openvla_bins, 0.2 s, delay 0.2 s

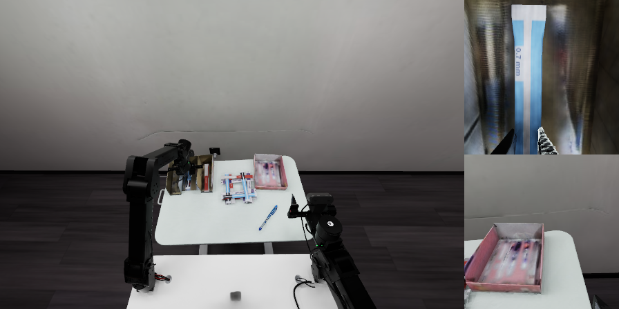R 283 169 729, -5 -60 79, 100 2 8, 88. L -228 107 985, 4 52 86, 100 -9 1, 17. Camera 863, -3 -64 -77

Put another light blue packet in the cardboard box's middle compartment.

128 128 128 128 128 128 255 128 127 127 128 128 128 92
